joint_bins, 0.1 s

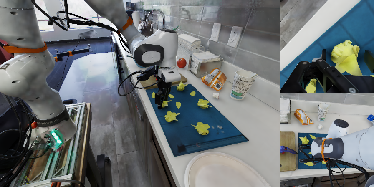R joints -4 10 2 -136 -1 147 42, 508 -18 18, 0 1 -100, 70 71 0, 69. Camera 289 -535 451, 17 82 -55, 97 -22 -4

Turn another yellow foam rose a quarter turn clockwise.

128 128 128 128 128 128 128 198
